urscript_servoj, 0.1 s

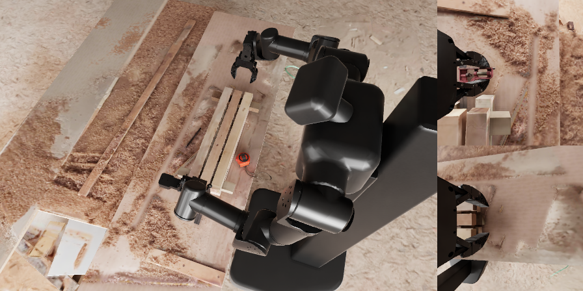R joints -3 -50 -3 -70 -138 17 -73, 356 -567 107, 6 0 -100, -100 1 -6, 76. L joints -16 1 -10 -83 50 76 51, 415 120 34, 22 3 -98, 3 -100 -2, 34. Camera 145 522 1329, 15 -48 -86, -95 -30 0
servoj([-0.0493, -0.8737, -0.0579, -1.2177, -2.4099, 0.2941, -1.2826]) # right
rq_move(71) # right
servoj([-0.2719, 0.0102, -0.1677, -1.4464, 0.8686, 1.3220, 0.8842]) # left
rq_move(173) # left

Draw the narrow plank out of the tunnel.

rq_move(73) # right
servoj([-0.2788, 0.0104, -0.1951, -1.4311, 0.8962, 1.2981, 0.9051]) # left
rq_move(255) # left
